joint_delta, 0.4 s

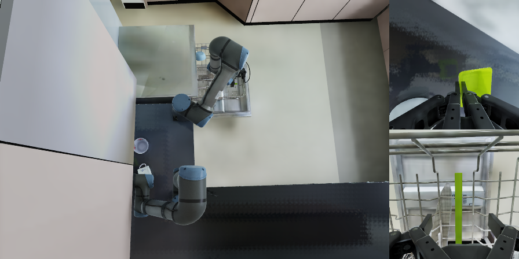R joints -215 -151 -112 -6 90 53, -402 -653 560, 0 0 -100, -2 100 0, 87. L joints -92 -81 -145 -32 72 -27, 352 79 922, 19 -32 -93, 36 -86 37, 4. Camera -76 141 2418, 0 -20 -98, -100 2 0

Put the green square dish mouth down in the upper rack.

L383438543660503663496
